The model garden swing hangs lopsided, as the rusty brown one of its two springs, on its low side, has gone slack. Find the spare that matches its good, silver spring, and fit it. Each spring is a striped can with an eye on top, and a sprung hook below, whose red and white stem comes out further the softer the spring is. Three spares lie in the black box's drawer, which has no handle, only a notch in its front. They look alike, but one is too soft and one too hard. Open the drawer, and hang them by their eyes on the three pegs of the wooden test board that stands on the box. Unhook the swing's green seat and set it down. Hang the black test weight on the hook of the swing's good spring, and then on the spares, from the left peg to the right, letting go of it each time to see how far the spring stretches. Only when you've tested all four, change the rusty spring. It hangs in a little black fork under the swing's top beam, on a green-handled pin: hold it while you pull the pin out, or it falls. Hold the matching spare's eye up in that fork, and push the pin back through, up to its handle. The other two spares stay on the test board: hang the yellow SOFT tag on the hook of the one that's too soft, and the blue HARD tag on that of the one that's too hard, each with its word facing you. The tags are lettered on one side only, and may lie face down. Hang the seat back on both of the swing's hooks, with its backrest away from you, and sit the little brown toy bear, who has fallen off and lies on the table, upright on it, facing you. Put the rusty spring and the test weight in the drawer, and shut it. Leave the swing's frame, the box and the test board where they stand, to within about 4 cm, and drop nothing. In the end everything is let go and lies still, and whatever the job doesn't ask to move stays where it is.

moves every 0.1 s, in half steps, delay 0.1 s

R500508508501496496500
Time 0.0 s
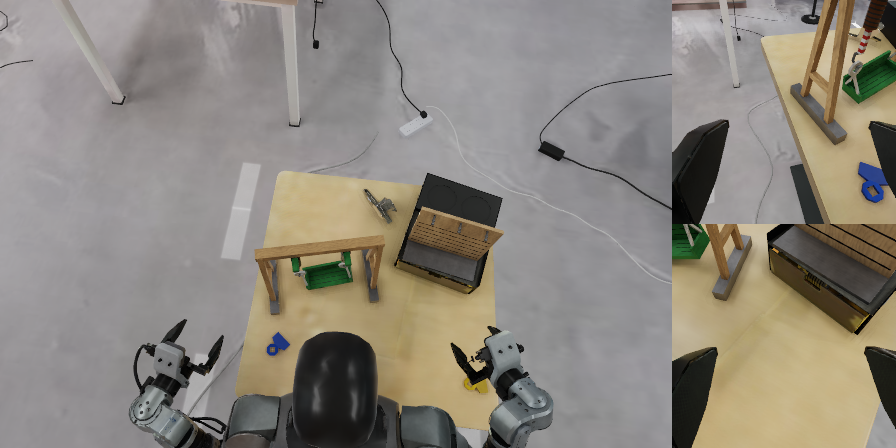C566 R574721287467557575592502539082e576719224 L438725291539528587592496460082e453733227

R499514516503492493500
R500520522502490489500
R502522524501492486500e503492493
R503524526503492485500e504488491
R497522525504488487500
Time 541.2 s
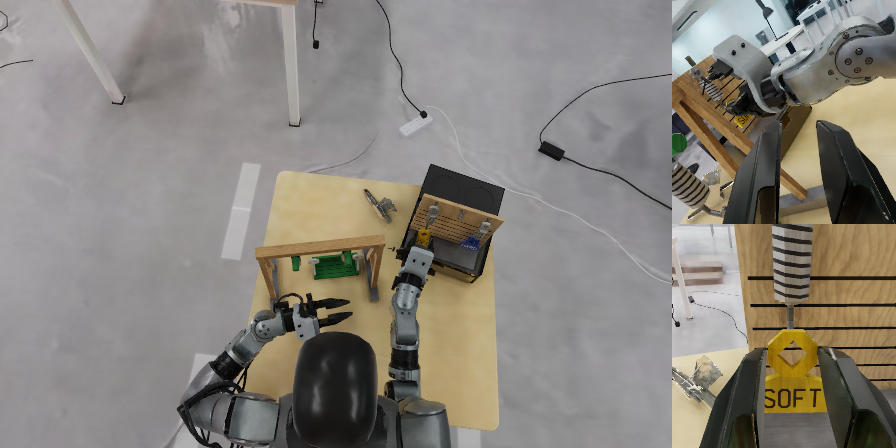C566 R557729348533506594594501467027e543736259 L515721302598502519515552416019e440728256

R497500494
R497500496
hold
hold
hold
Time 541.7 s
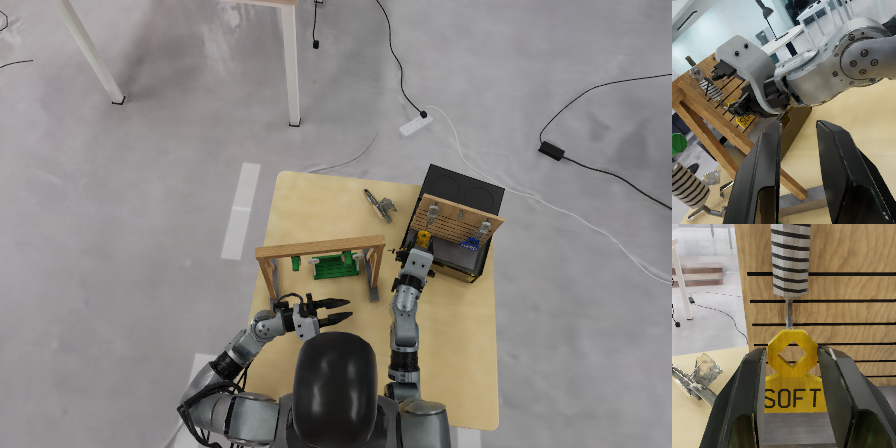C566 R557730348533505594594501467027e543736258 L515721302598502519515552416019e440728256

hold
hold
hold
hold
R500498500502500498490
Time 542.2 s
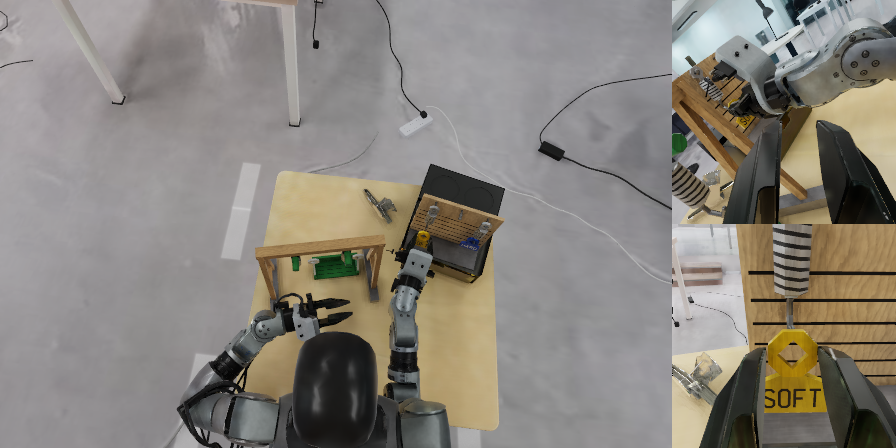C566 R557730348533505594594500467027e543736258 L515721302598502519515552416019e440728256

R500498502
R503496506
R506496509
R508492513
R509496515500500498490
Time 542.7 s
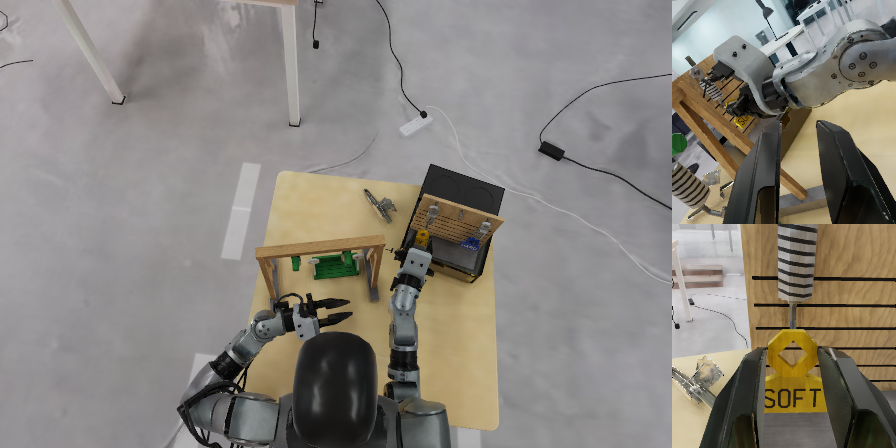C566 R557729348533504594594500467027e543736258 L515721302598502519515552416019e440728256

R508500511
R506502509
R506498511
R505496513
R506500511
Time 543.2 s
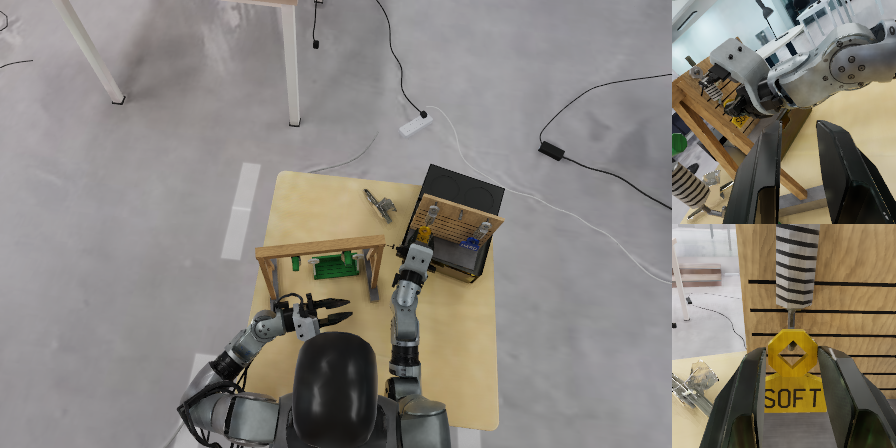C566 R558729351533504594594498467027e543735260 L515721302598502519515552416019e440728256

R506502509
R506500509
R504498509
R504500509
R504502509
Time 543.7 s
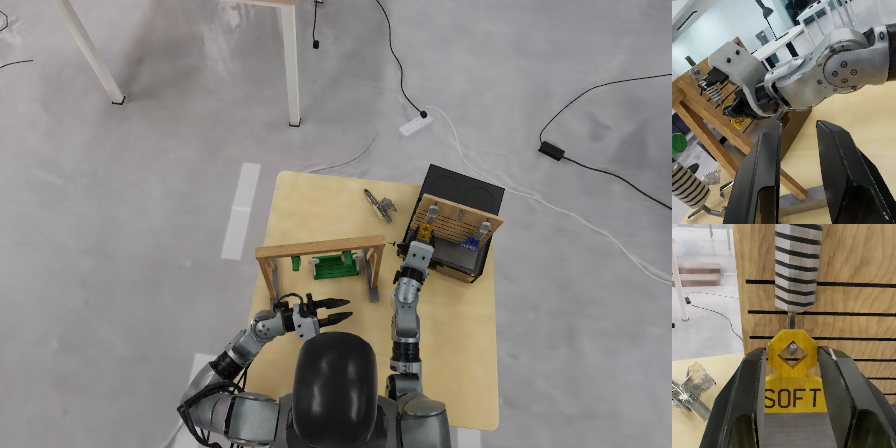C566 R559730352533504594594498467027e544735262 L515721302598502519515552416019e440728256

R504502509
R503500507
R505502507
R503502506
R503502506
